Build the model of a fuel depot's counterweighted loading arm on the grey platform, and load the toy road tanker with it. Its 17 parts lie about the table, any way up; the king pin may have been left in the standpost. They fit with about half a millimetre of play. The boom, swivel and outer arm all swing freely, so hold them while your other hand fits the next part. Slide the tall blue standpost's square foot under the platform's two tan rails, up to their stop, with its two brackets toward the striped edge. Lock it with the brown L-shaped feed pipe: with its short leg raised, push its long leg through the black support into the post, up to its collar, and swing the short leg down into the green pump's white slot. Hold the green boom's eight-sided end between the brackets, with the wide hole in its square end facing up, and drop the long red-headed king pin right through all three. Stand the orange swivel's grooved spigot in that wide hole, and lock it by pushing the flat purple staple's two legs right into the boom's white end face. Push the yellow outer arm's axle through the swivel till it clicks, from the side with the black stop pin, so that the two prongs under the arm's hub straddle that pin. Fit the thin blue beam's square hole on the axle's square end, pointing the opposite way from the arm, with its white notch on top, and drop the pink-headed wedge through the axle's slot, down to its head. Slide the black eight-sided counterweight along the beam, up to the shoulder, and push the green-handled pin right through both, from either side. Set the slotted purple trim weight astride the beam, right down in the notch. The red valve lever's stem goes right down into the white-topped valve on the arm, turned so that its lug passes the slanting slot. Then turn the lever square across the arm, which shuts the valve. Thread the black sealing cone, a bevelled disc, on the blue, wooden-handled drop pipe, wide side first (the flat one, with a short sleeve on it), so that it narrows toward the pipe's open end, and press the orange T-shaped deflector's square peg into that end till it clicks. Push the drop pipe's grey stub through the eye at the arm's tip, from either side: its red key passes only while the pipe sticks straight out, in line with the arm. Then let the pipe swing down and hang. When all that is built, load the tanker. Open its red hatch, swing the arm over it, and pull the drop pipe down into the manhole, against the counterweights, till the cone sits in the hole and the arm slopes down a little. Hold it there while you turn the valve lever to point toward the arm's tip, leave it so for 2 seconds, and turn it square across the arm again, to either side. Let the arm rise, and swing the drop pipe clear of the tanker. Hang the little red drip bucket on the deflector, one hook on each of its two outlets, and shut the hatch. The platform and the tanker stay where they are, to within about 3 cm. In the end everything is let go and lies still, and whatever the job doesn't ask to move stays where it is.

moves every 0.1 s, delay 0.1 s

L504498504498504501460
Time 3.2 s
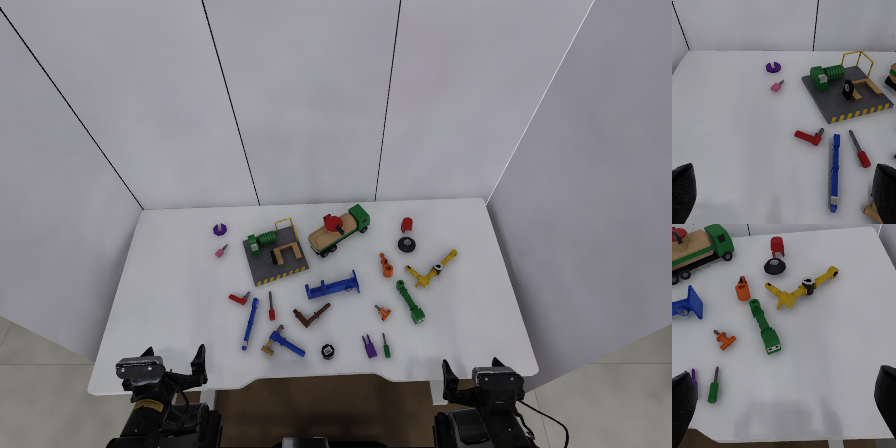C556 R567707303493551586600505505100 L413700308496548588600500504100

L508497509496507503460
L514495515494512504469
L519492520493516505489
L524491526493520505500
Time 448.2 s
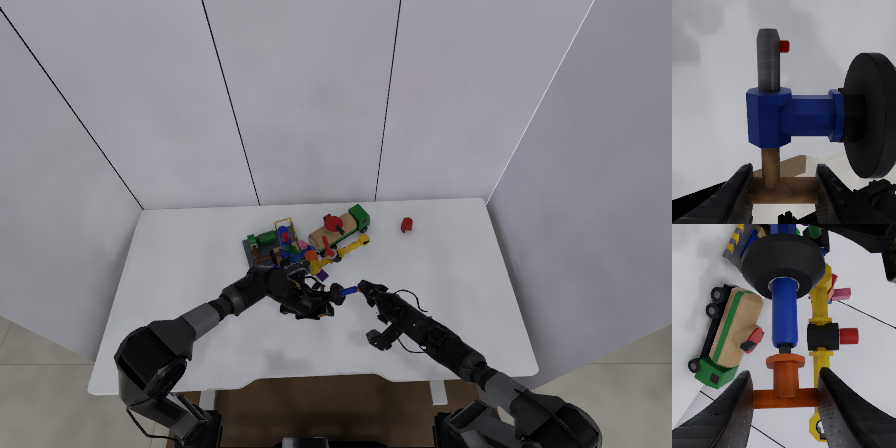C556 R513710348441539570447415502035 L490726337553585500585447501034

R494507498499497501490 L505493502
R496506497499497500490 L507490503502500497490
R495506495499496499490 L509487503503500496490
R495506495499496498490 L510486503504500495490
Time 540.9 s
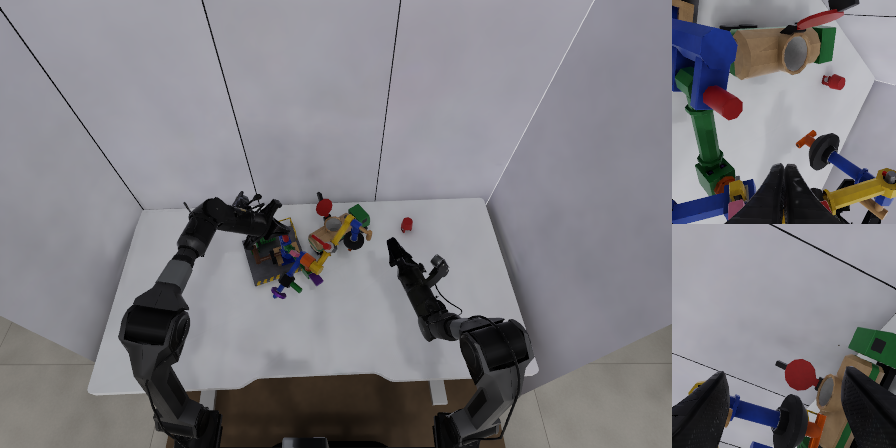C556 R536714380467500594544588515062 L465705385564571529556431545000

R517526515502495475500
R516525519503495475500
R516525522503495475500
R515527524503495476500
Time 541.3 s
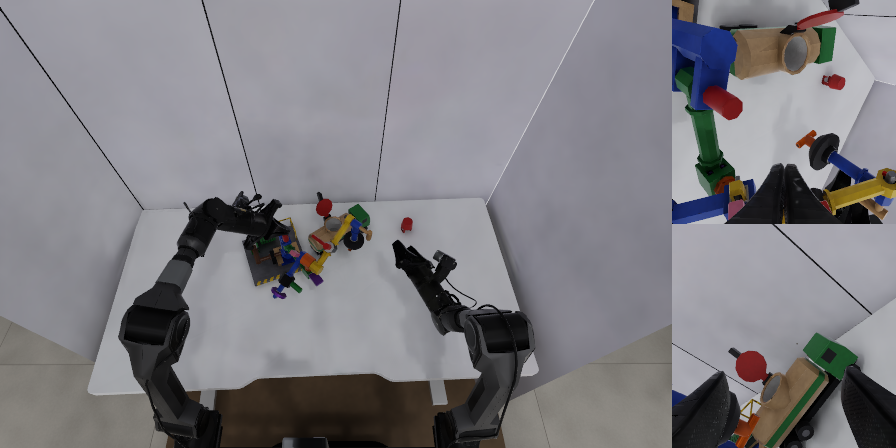C556 R542721384463508593565573519062 L465705385564571529556431545000

R516528525503496476500
R515529528503496476500
R515530529503496476500
R515531531502496476500
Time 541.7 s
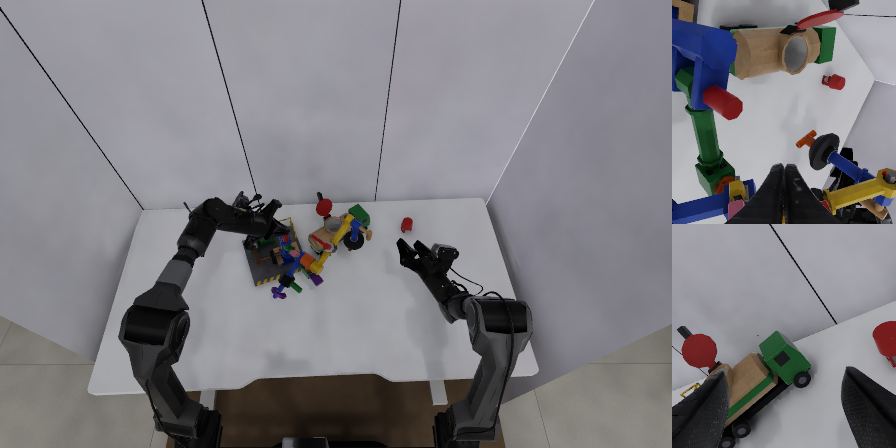C556 R548730392461516591580554525062 L465705385564571529556431545000

R515532532502496476500
R510524523501497483500
R510524524502497484500
R510526527502497483500
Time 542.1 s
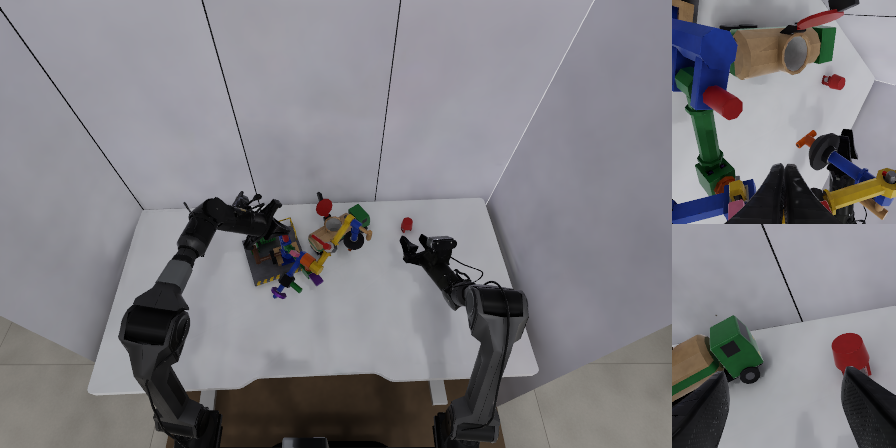C556 R553738401462523589589534529062 L465705385564571529556431545000

R509522523502497485500
R509522522501497486500
R508521522501498487500
R508521522502498487500
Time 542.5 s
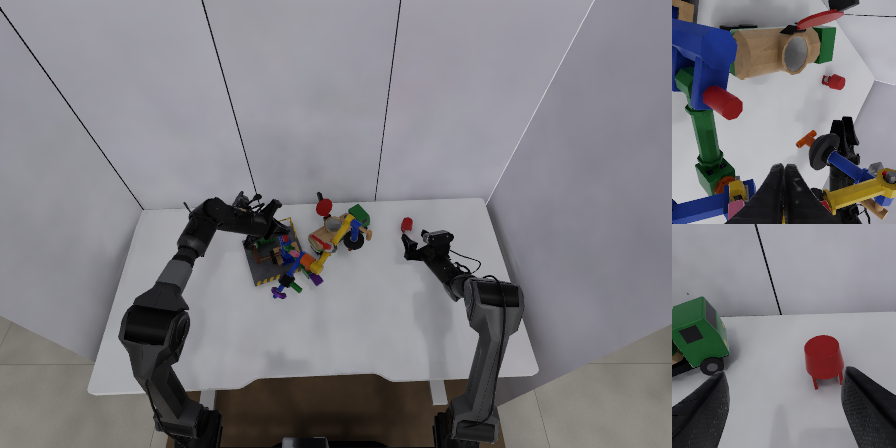C556 R556745408463528588592519533062 L465705385564571529556431545000

R506518517501498490500
R505515514501499492500
R504513513501499493500
R503511512501499494500
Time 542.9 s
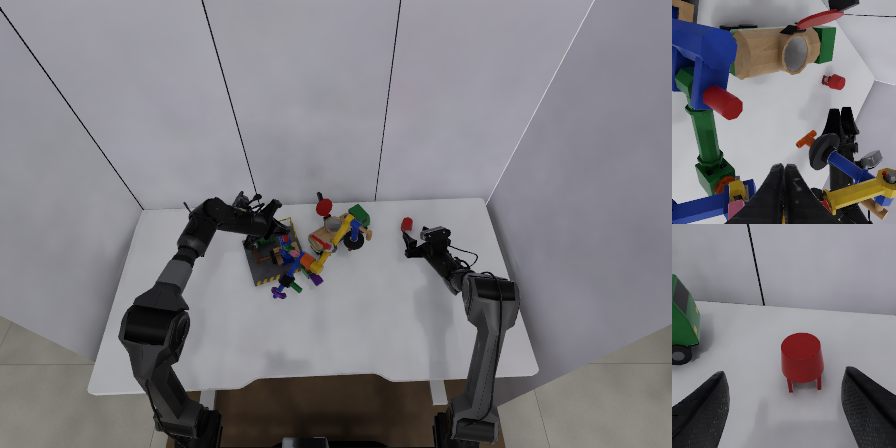C556 R558750413464531588593509535062 L465705385564571529556431545000

R502510510500499495500
R502509509500500496500
R502509509500500496500
R502509509501500496500
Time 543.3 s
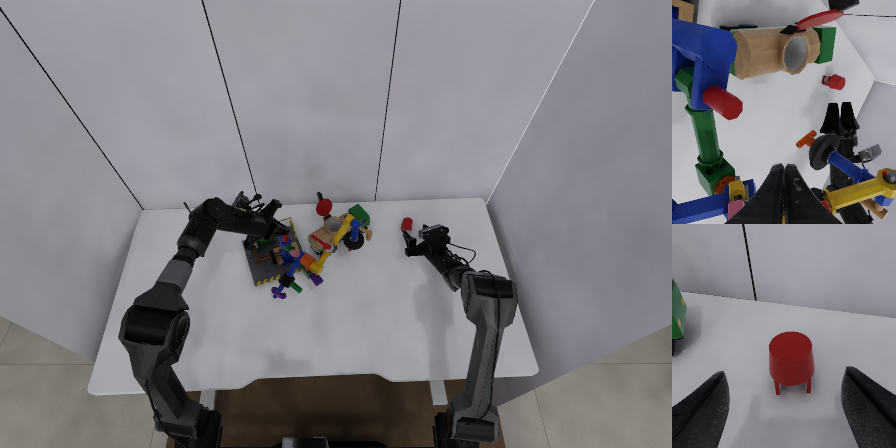C556 R559752416465533588593503536062 L465705385564571529556431545000

R501508508501499497500
R501506505
R500505503
R501504502
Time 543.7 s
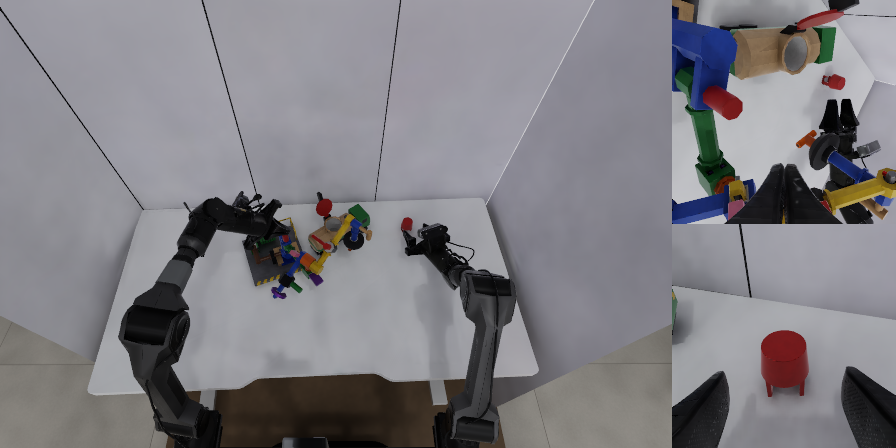C556 R559753417465533588593501537062 L465705385564571529556431545000

R500503503
R501503503
R501503503
R500503502
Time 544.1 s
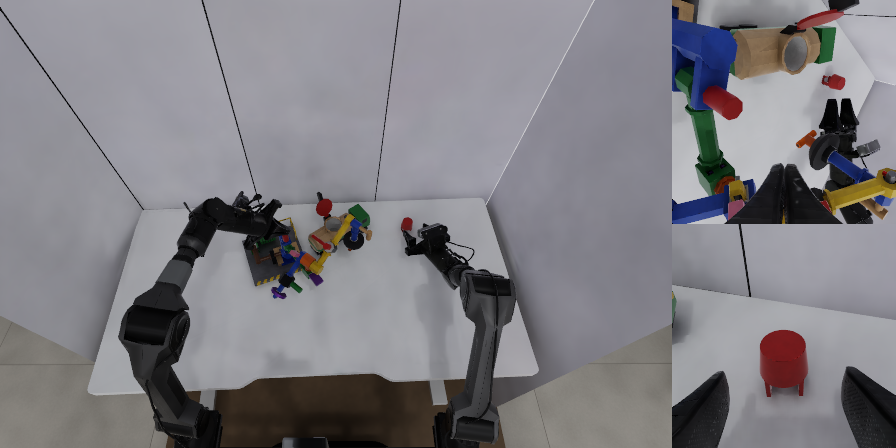C556 R559754418465533588593501537062 L465705385564571529556431545000

hold
hold
hold
hold
R495502508500501500490
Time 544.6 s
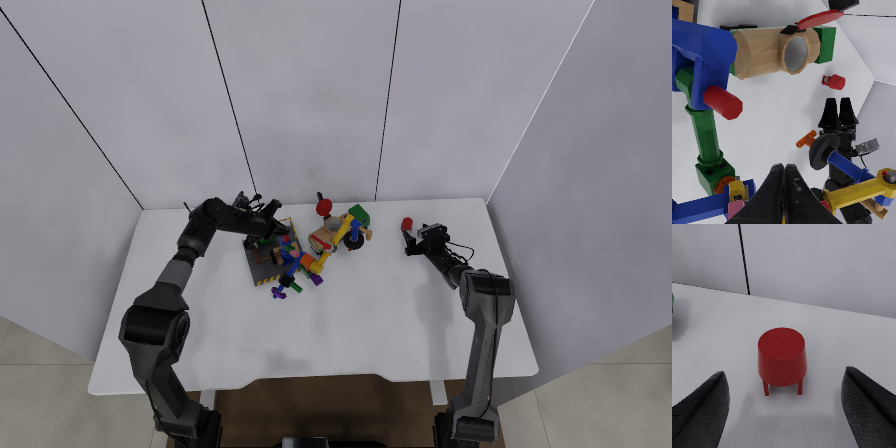C556 R559754418465533588593500537062 L465705385564571529556431545000

R491505514500502499490
R493505513500502500495
R492505512
R493505512500502500500
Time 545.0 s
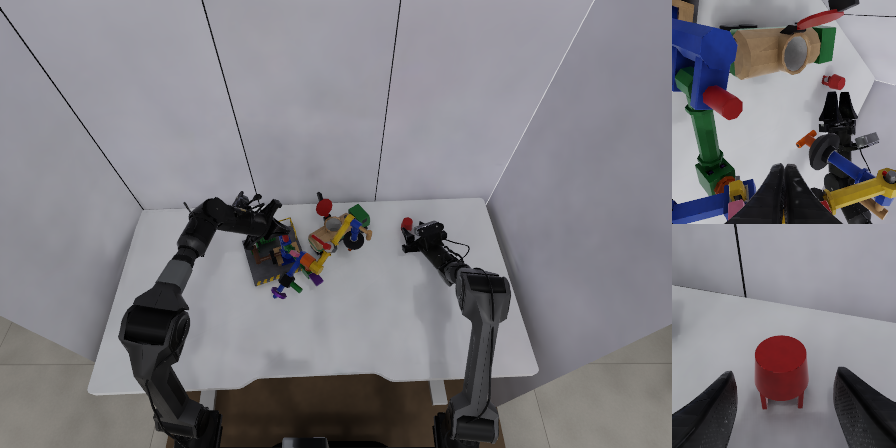C556 R558756422466533588593499536053 L465705385564571529556431545000

R494504512
R495503508
R496502507
R496502507
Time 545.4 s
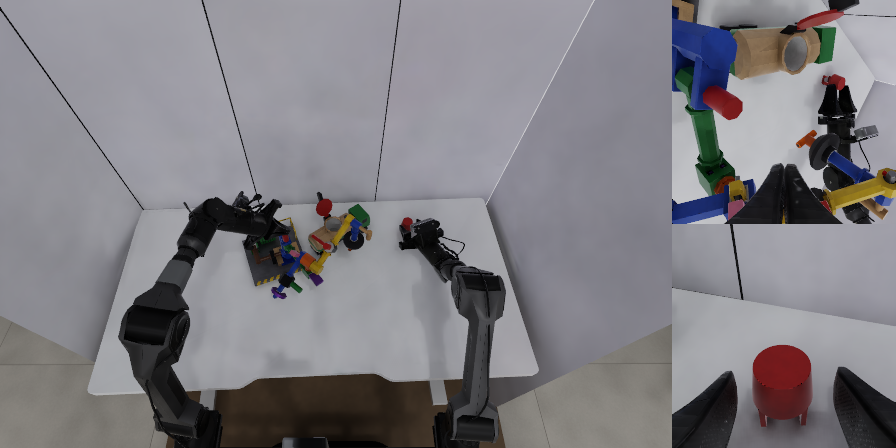C556 R556757425467533588594498535053 L465705385564571529556431545000

R496502508
R496502505
R496502505
R496502506
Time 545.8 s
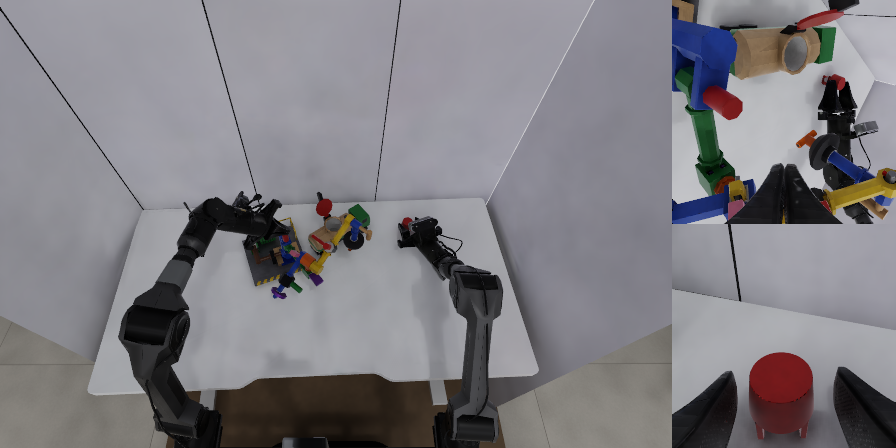C556 R556758427467533588593497536053 L465705385564571529556431545000

R497501505
R498501503
R498500501
R498500501
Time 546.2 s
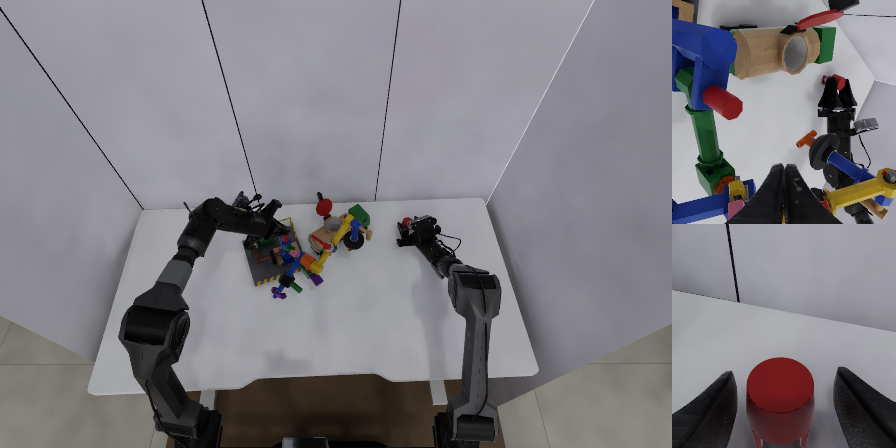C556 R555758428467533589593497535053 L465705385564571529556431545000

R498500500
R498500500
hold
hold
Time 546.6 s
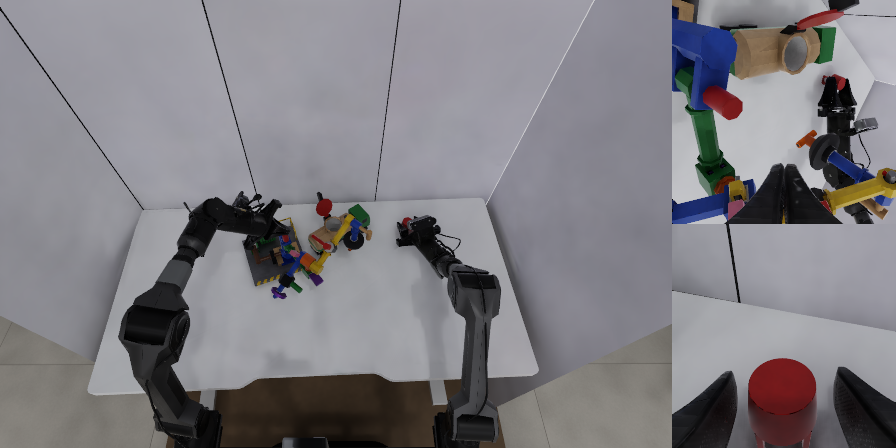C556 R555758428467533589594498535053 L465705385564571529556431545000

hold
hold
hold
R500500500500501500479
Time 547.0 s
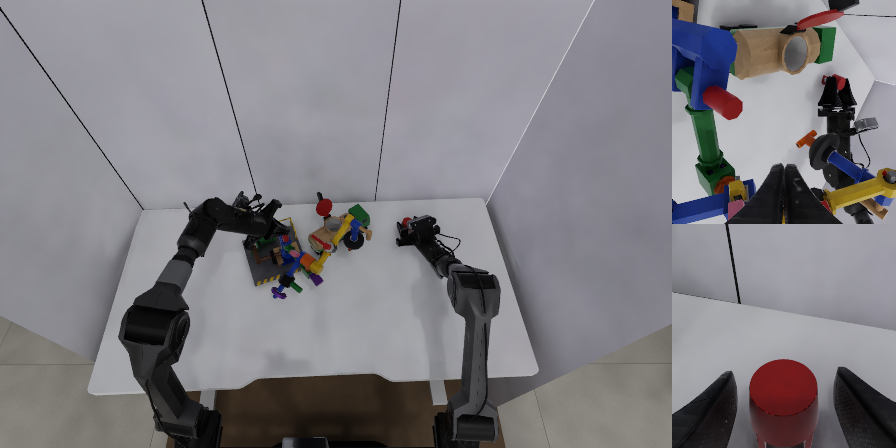C556 R555758429468533589594499535053 L465705385564571529556431545000

R500500500500500500479
R500500500500500500490
hold
hold
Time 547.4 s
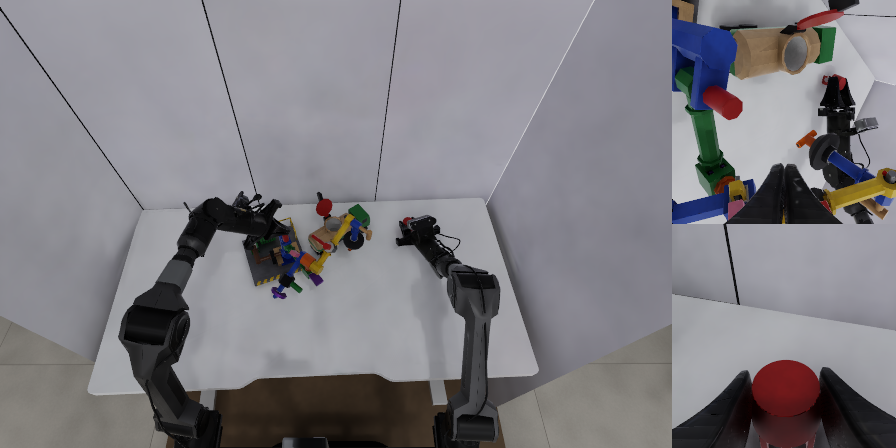C556 R555758429468533589594499534036 L465705385564571529556431545000

hold
R500500499500500500464
R500500499500500500464
R500500500500500500465
R500500500500500500465
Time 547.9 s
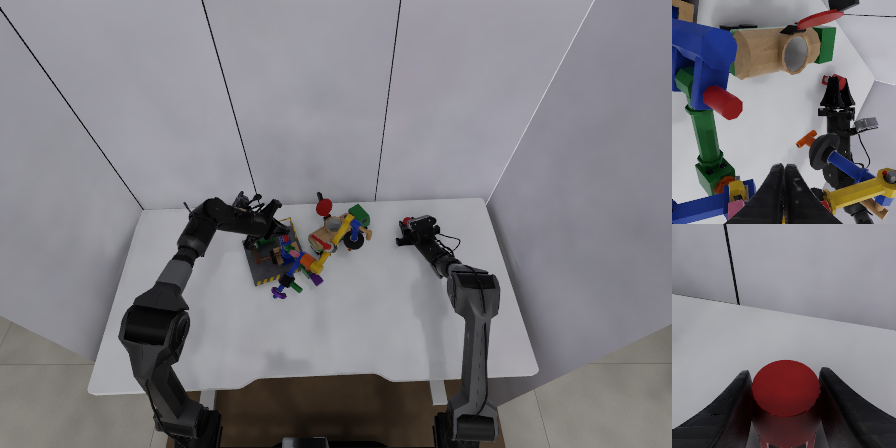C556 R555758429468533589594499534035 L465705385564571529556431545000

R500500500500500500465
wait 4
R500491498499501501490
R500482496497503501490
R500481489493507502490
R500483484490510503490
R500487478486513505490
R501490474484515506490
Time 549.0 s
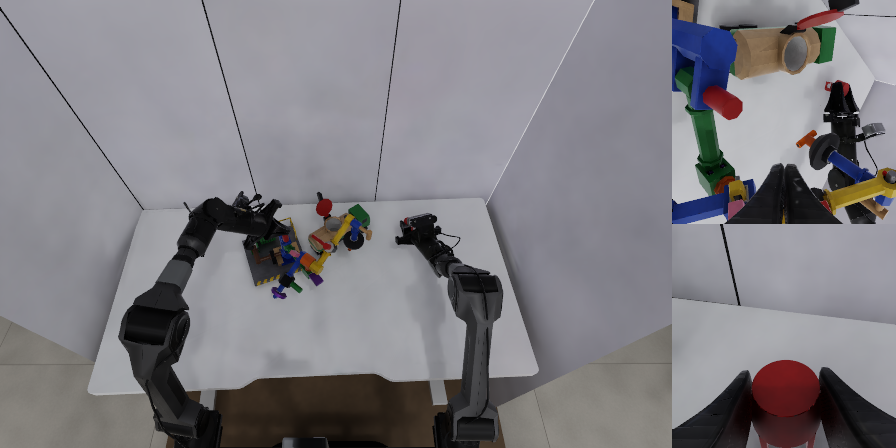C556 R555754425474540588596503527035 L465705385564571529556431545000

R502491471483516508490
R501491470483517509490
R501492470483517510490
R501493470483516510490
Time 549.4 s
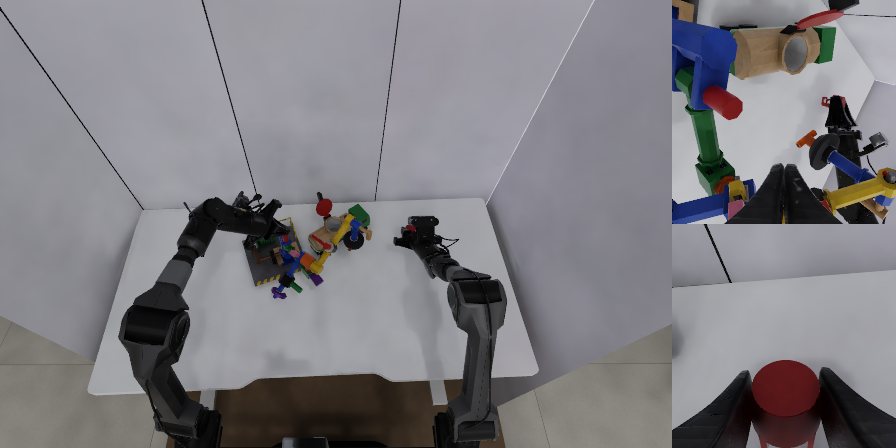C556 R555752414486557581599515506035 L465705385564571529556431545000

R501494469484515511490
R501495469484515512490
R500496469484516512490
R500497469483516511490
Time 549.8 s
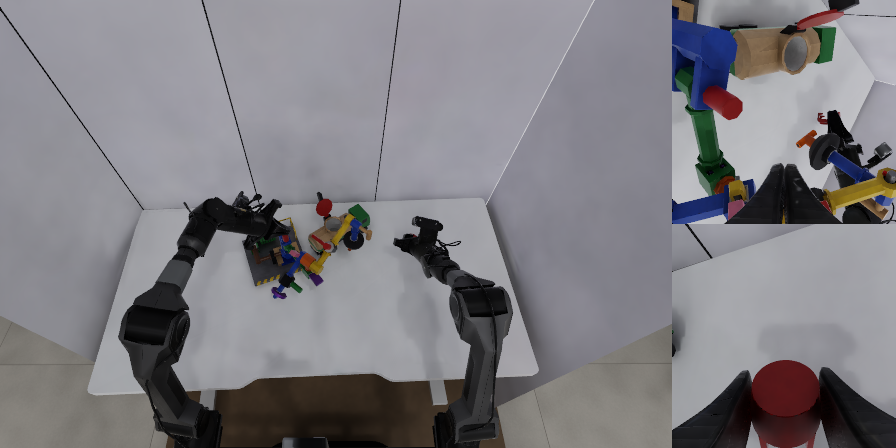C556 R555750405491568573596525488035 L465705385564571529556431545000

R499498469483516510490
R499500469483517510490
R500501470484516509490
R501501470484515509490
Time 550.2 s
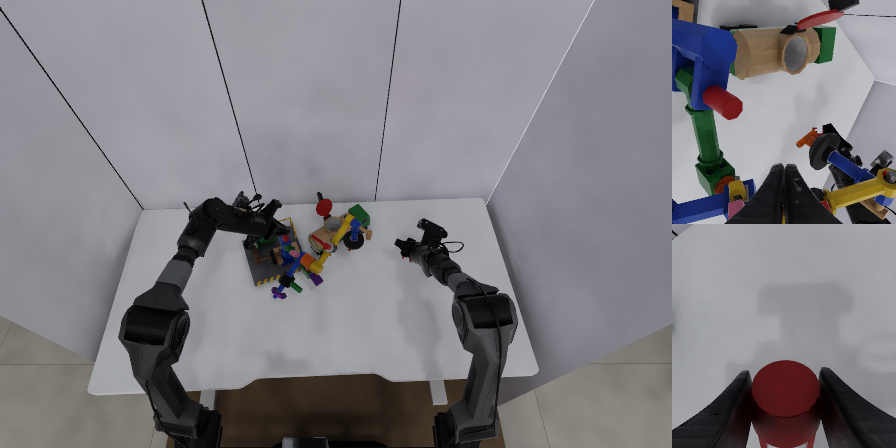C556 R554750396495579561588532465035 L465705385564571529556431545000

R500502470484515510490
R500503471483516511490
R499504471483515512490
R499504472483515512490
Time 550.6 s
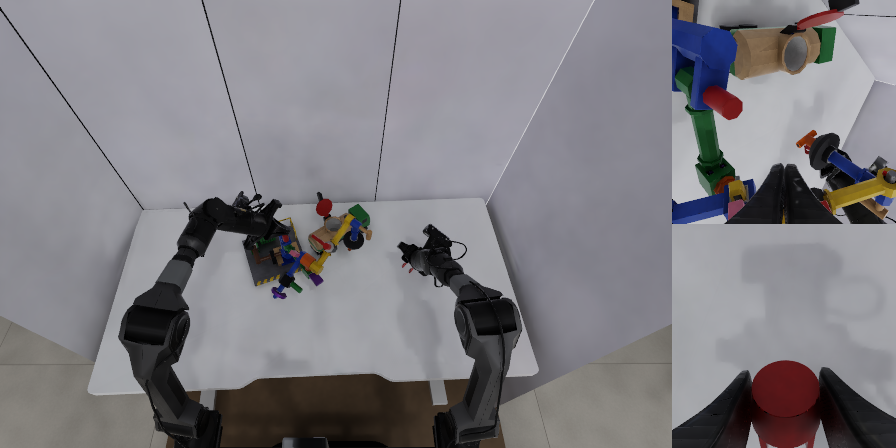C556 R554752385495590544575533443035 L465705385564571529556431545000

R499503475484514512490
R500502476484514512490
R500501478484515513490
R499501479484515513490
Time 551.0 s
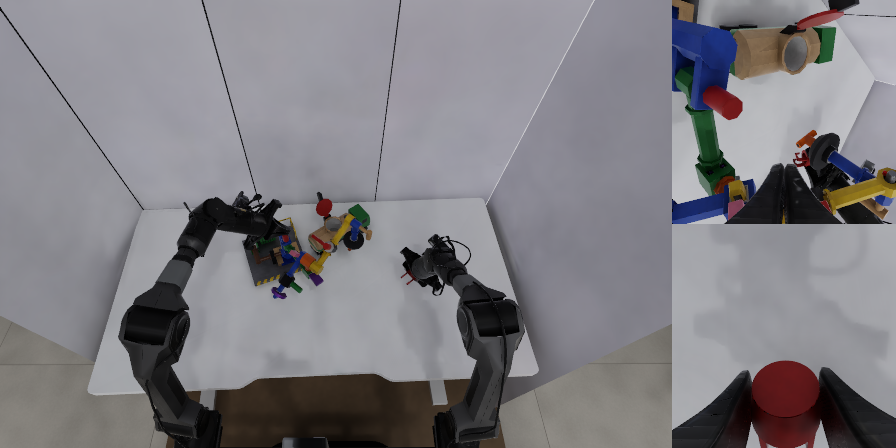C556 R553754377490595530563529428035 L465705385564571529556431545000

R499501480484514513490
R499503480483514513490
R498504480483514514490
R498506479482514514490
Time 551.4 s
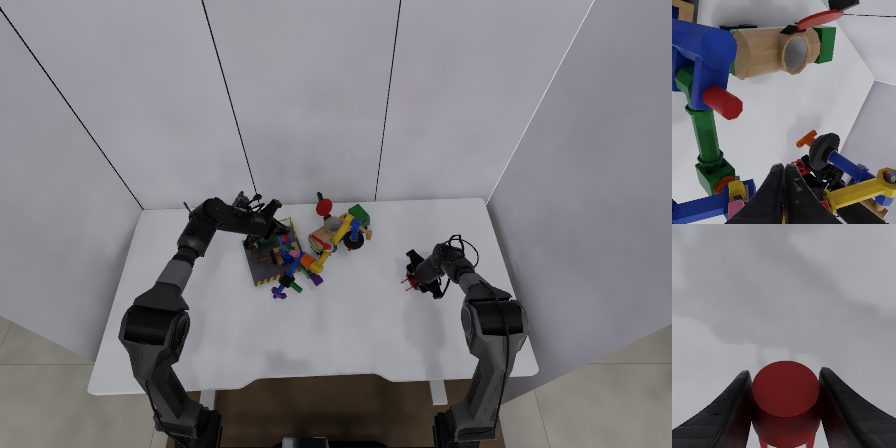C556 R553754371480597516547524415035 L465705385564571529556431545000

R498506479482513514490
R498506480482513514490
R497506481482513514490
R497505483483512514490
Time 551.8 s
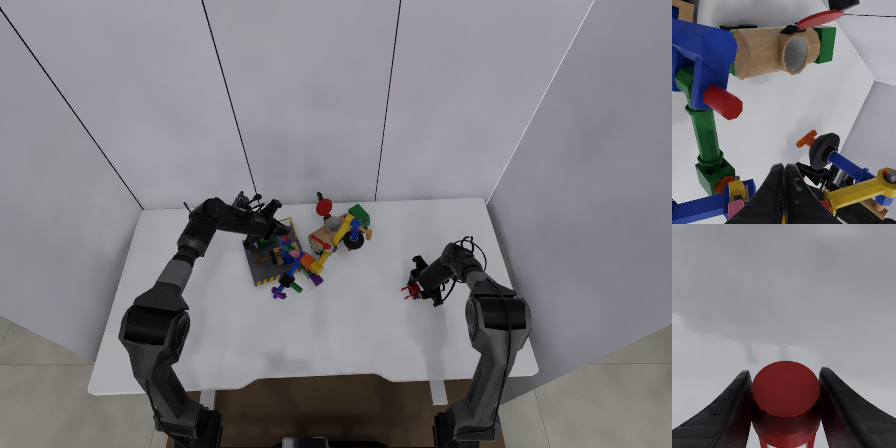C556 R552756364467594502531513406035 L465705385564571529556431545000

R497503488488508510490
R498504493492505507490
R498505496495504505490
R499507497495503504490
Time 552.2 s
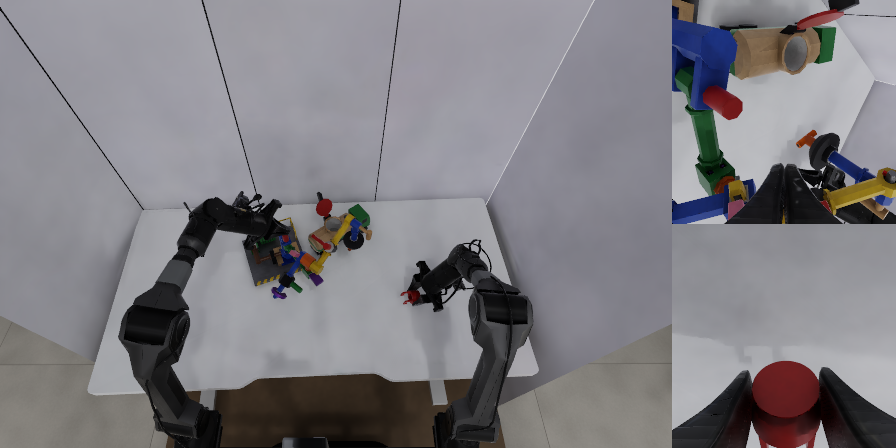C556 R552758360458590494521504402035 L465705385564571529556431545000

R499508496495503504490
R499508496496503504490
R499508496496502504490
R499505496497501503490
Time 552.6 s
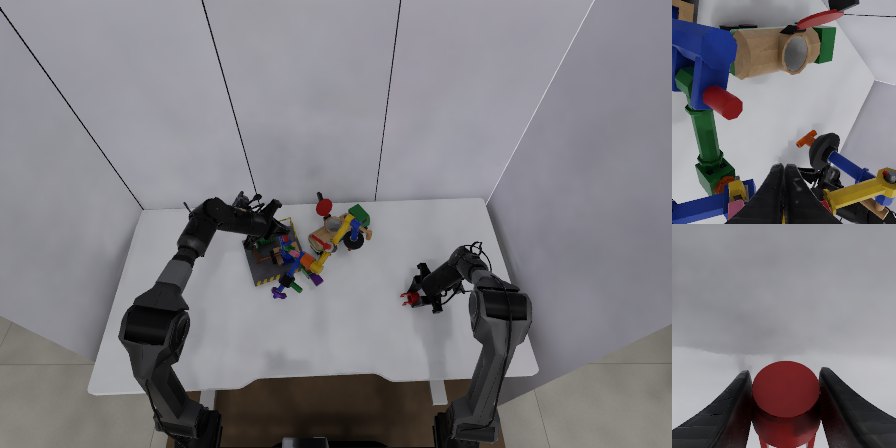C556 R552760360455589493518501402035 L465705385564571529556431545000

R499504496497501502490
R499501497
R499501497
R499501497
R499501497
R499501497
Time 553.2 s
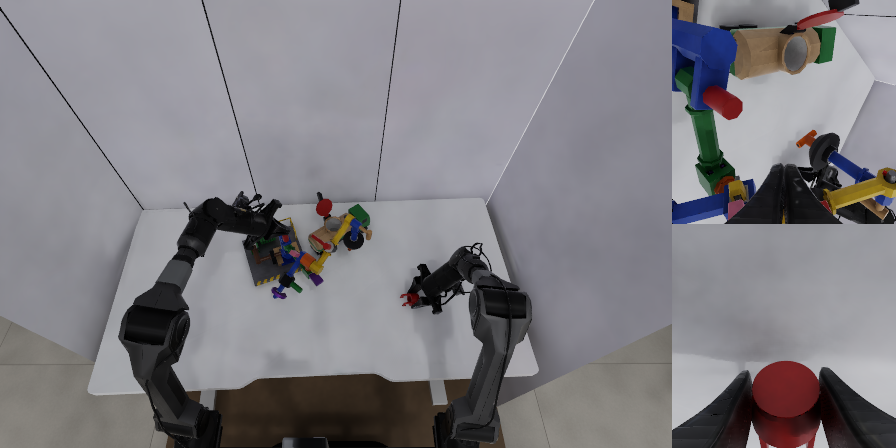C556 R552761359454588492517500402035 L465705385564571529556431545000

R499500498
hold
hold
hold
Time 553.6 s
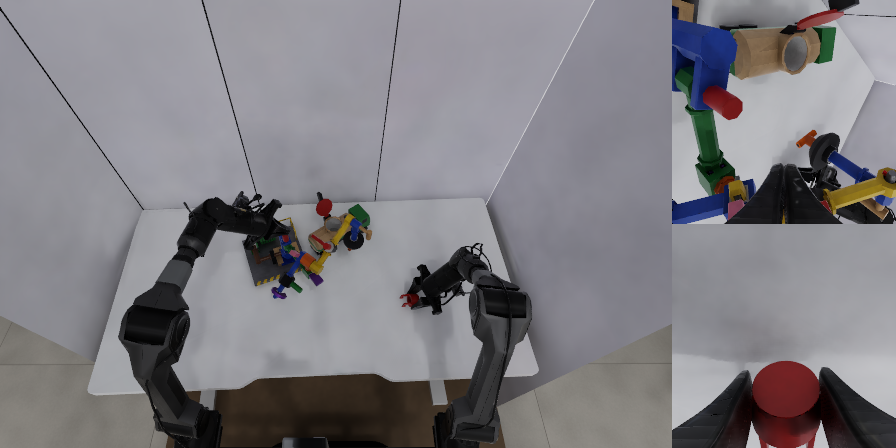C556 R551761359453588491517499401035 L465705385564571529556431545000

hold
R500503500
R500506500
R500507500
R500506501
R501505502
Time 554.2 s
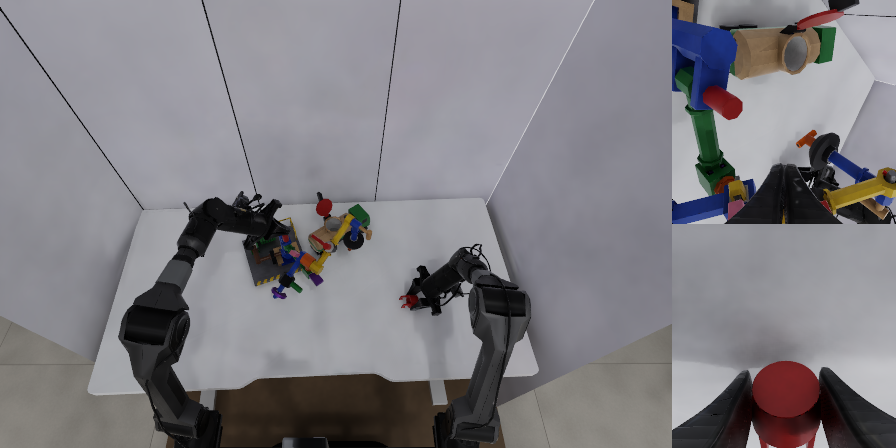C556 R551763358452587490517498401035 L465705385564571529556431545000

R501505502
R502506502
R502506502
R502506502
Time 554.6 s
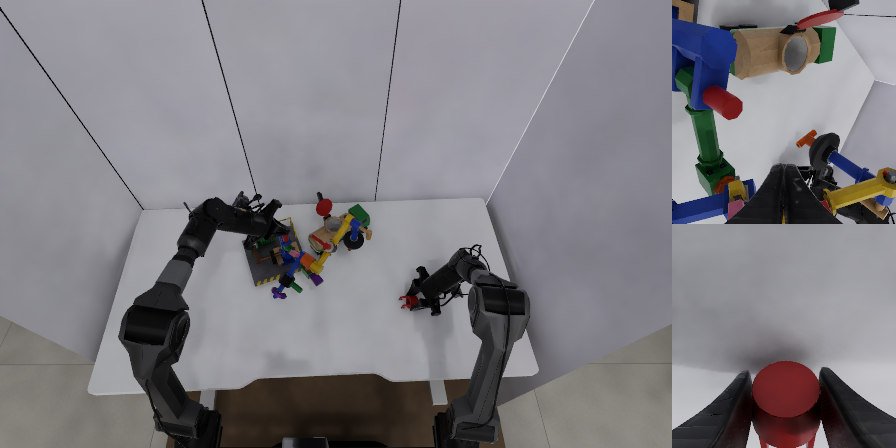C556 R551764358452587490517498401035 L465705385564571529556431545000

R501506502
R501506502
R501506501
R501504501
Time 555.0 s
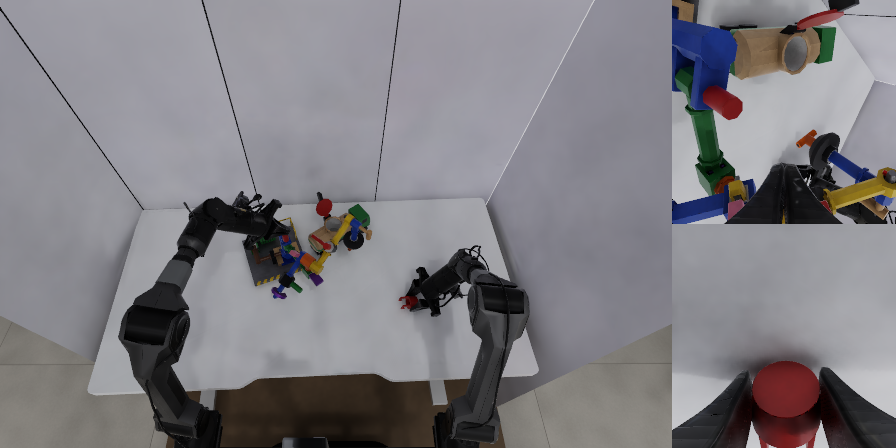C556 R551765359452587490517498401035 L465705385564571529556431545000

R502504501
R502504501
R502504501
R502504501
R501503501
R501503500
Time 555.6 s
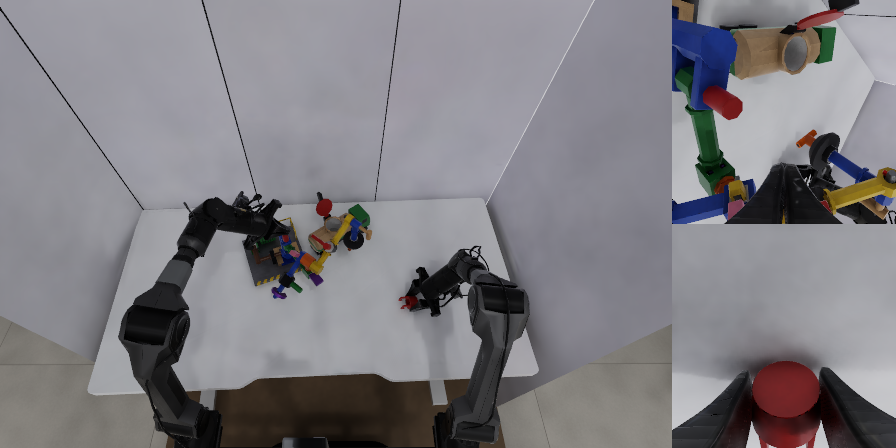C556 R551765359452587490517498401035 L465705385564571529556431545000

R501503500
R500501500
R499499500500500501490
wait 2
R500500501500500500514
R500500501500500500510
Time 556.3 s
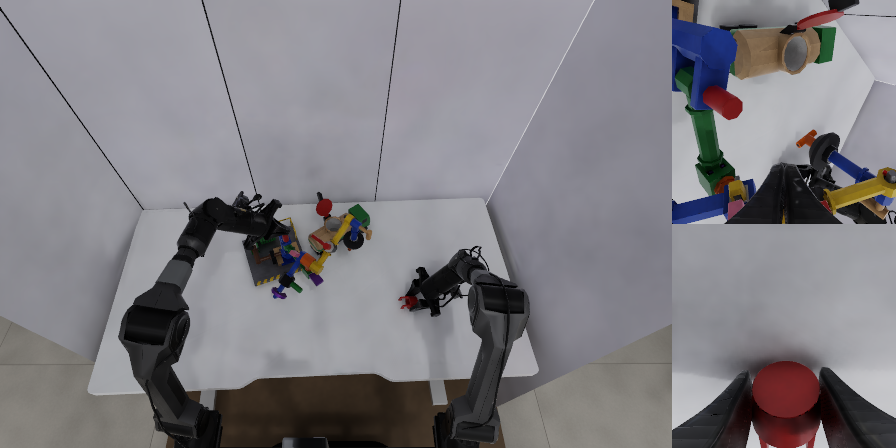C556 R551765359452587491517499401036 L465705385564571529556431545000

R500500501500500500508
R500498501
R500498501
hold
R500498501
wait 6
R501487500501499500500
R503476500501497500500
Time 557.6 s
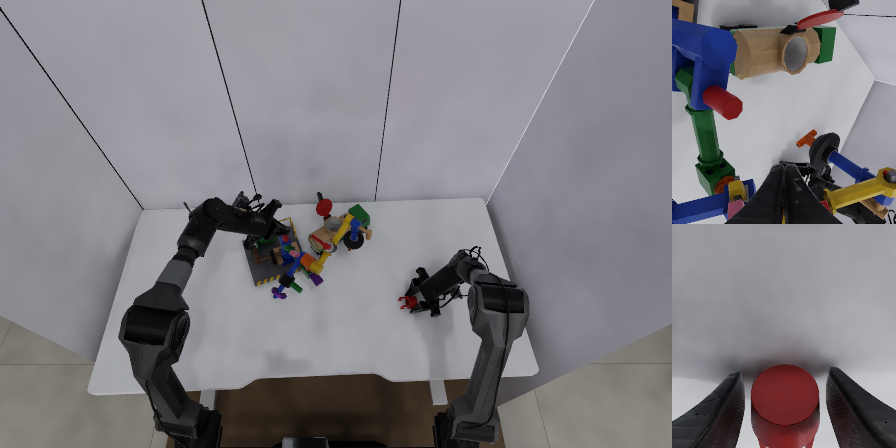C556 R551765359452587490517499401045 L465705385564571529556431545000

R503474499504491499500
R503478498507486497500
R502486498509481496500
R501490498511478495500
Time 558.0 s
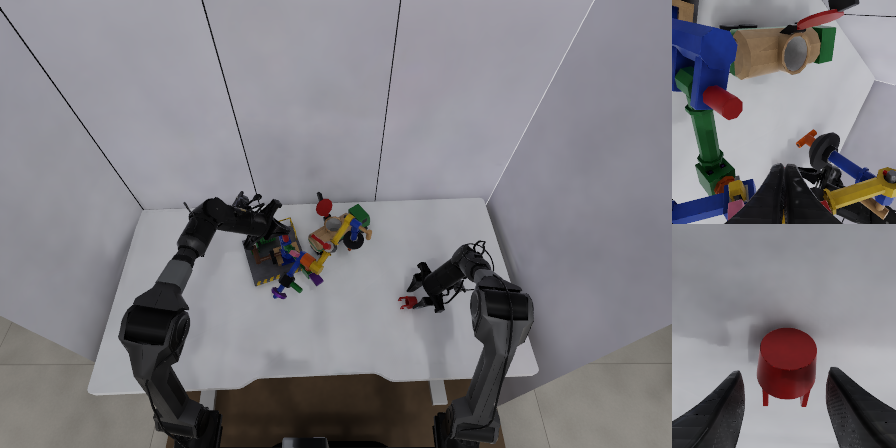C556 R552758359453588491524503403045 L465705385564571529556431545000

R499492499511476495500
R499493499511476495500
R499493499511476495511
R500493500512476495511
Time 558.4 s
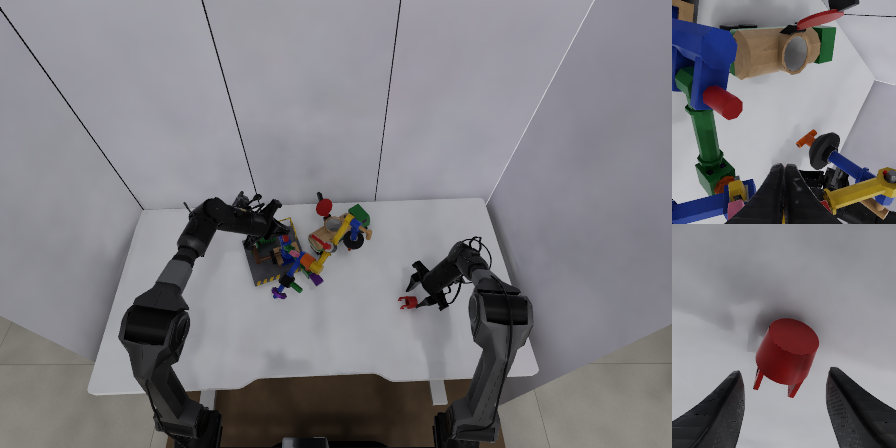C556 R552755359460591491549513414049 L465705385564571529556431545000

R500493500512475495506
R500494501512475495500
R500495501511475495500
R500495502511475494500
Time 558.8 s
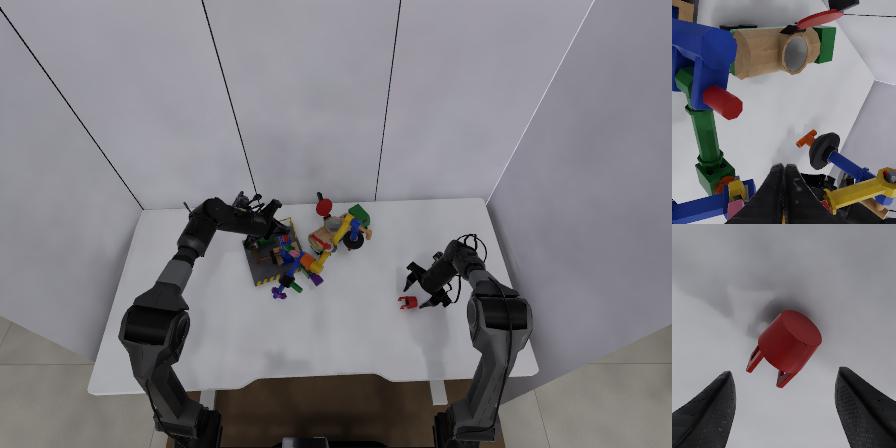C556 R552753358466594491570519432055 L465705385564571529556431545000

R500495502511475494500
R500495503511475494500
R501495503511475495500
R501495503510475495500
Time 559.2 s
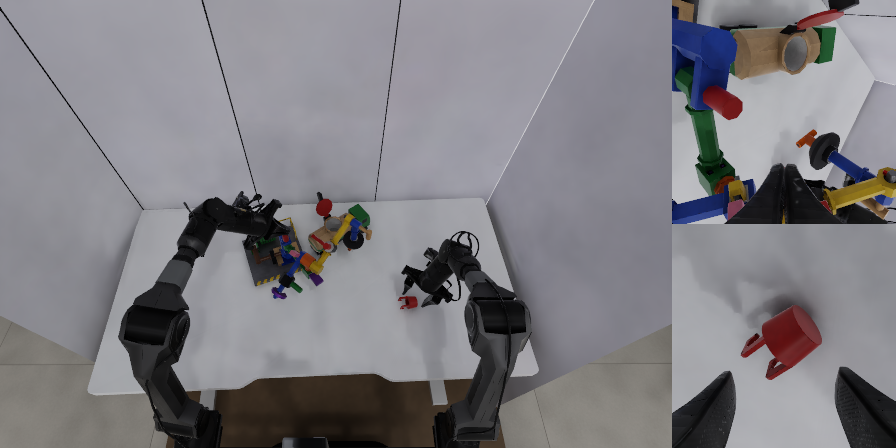C556 R552752358472596491585521451055 L465705385564571529556431545000

R500496503510475494500
R500496503509475494500
R500496503509474494500
R501496503509474494500
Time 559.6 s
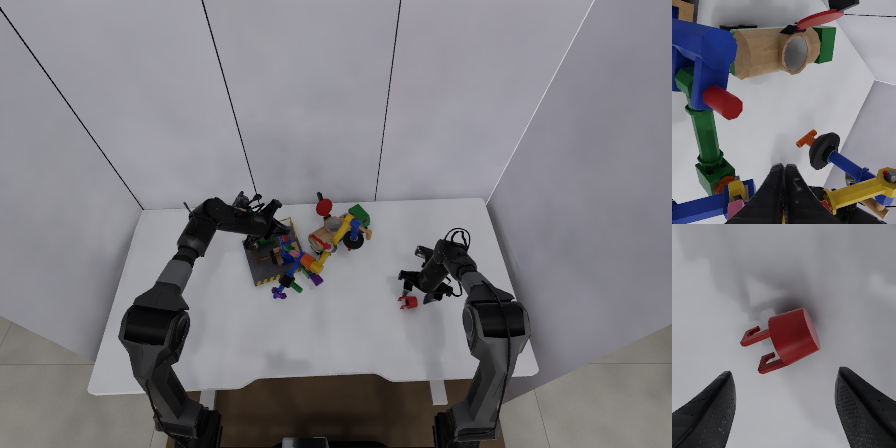C556 R552751358478597492595519477055 L465705385564571529556431545000

R500497504509474495500
R500498504508474495500
R500498503507474494500
R500498503507474494500
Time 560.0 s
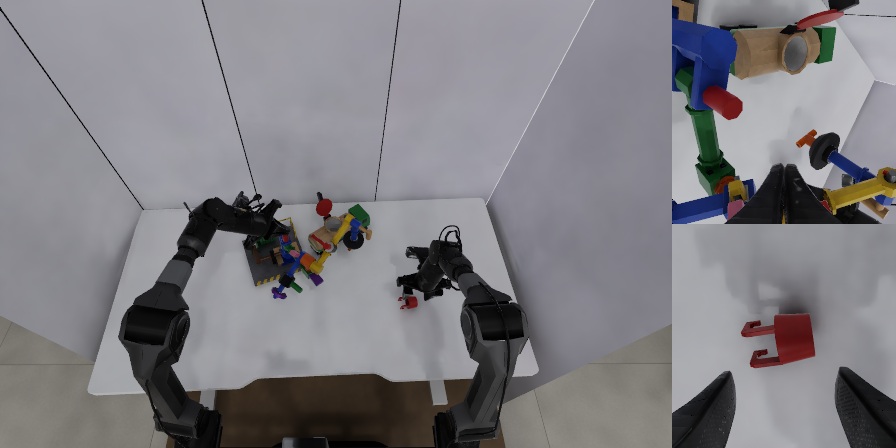C556 R552750358485599494599515508055 L465705385564571529556431545000

R500498503507474494500
R500499504507474494500
R499500503506474494500
R499501502505474494500
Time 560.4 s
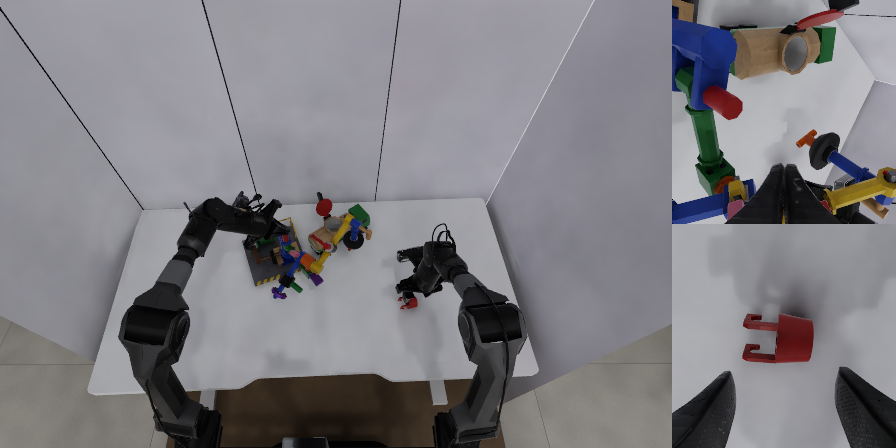C556 R552750358491600495594510531055 L465705385564571529556431545000

R500501502504473494500
R500502502504473494500
R500503502503473494500
R499504502503473494500
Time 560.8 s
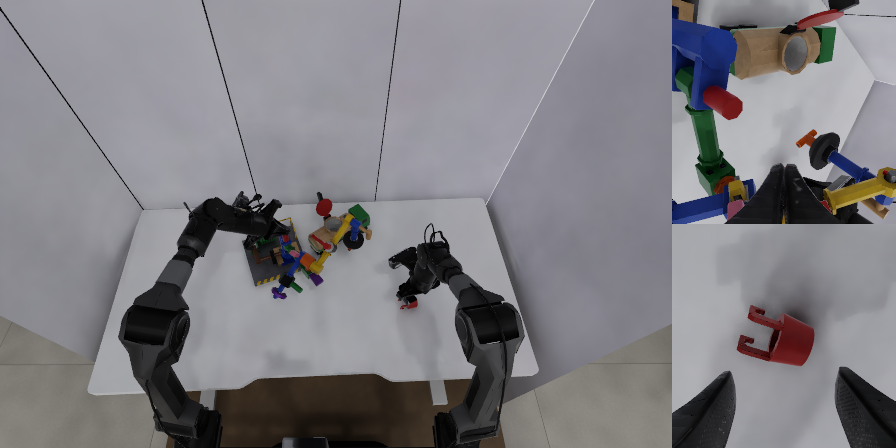C556 R552750359498600497581503559055 L465705385564571529556431545000

R499504501502473494500
R499505501502474494500
R500507500501474493500
R500508500500473493500
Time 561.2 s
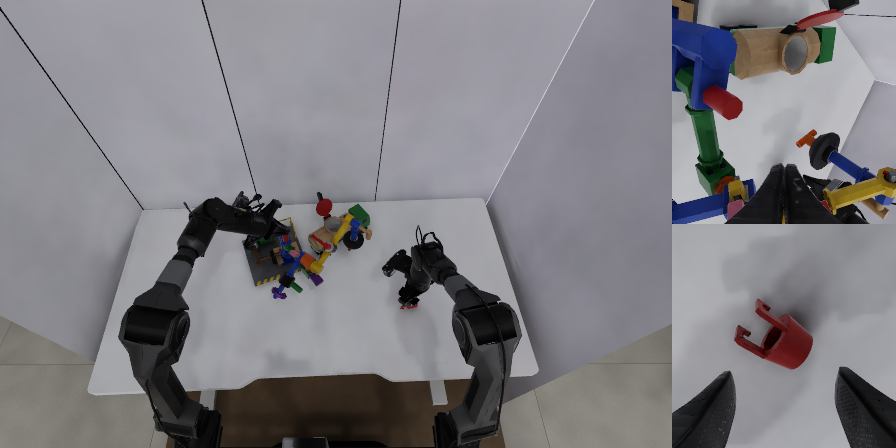C556 R552750360504600499562498579055 L465705385564571529556431545000

R500509499499473493500
R500510499499473493500
R500510499498474493500
R499511499498473493500
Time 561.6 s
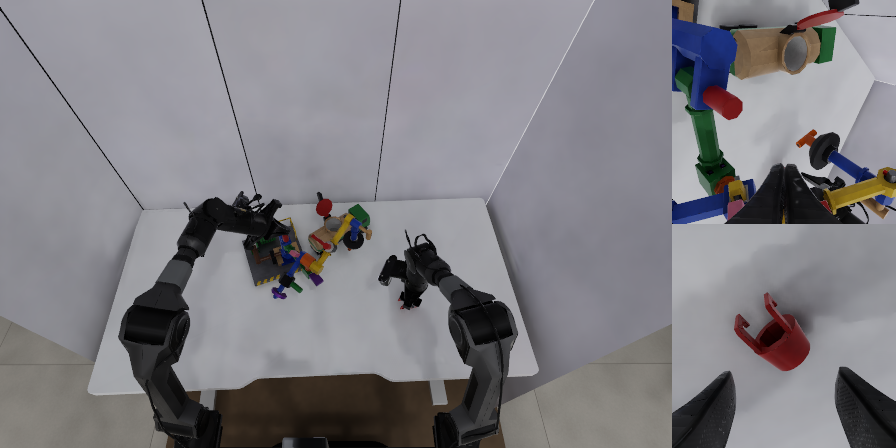C556 R552751360511599500538496593055 L465705385564571529556431545000

R499511499498473493500
R499511499498473493500
R500511499497474493500
R500511499496474493500
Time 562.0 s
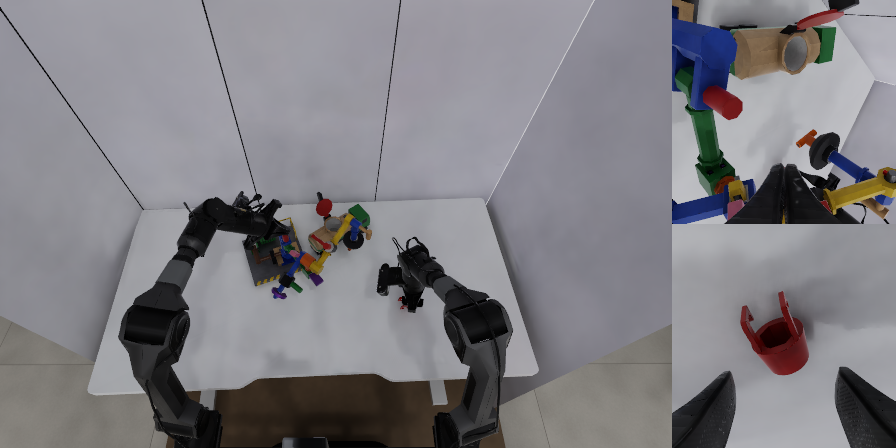C556 R552753360517599502511496599055 L465705385564571529556431545000

R500510498496476494500
R500510499497478494500
R500508499498485496500
R500507498499491497500
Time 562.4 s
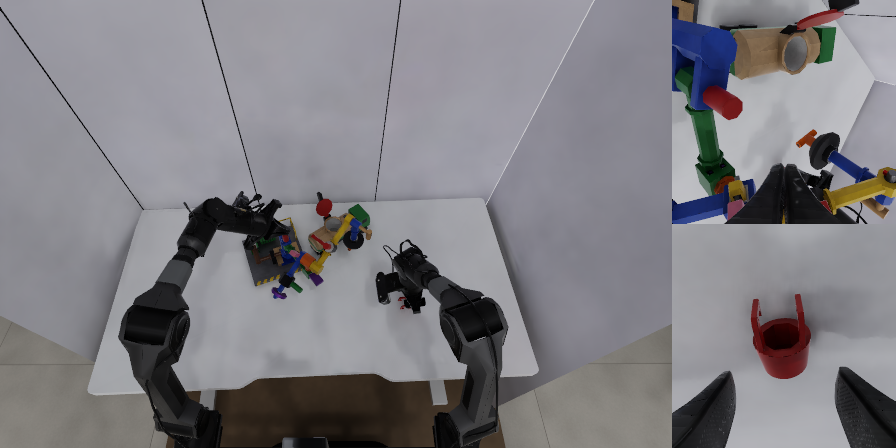C556 R552754360521598503489499599055 L465705385564571529556431545000

R500506498499495499500
R499506498499496499500
R499506498499497499500
R499506498
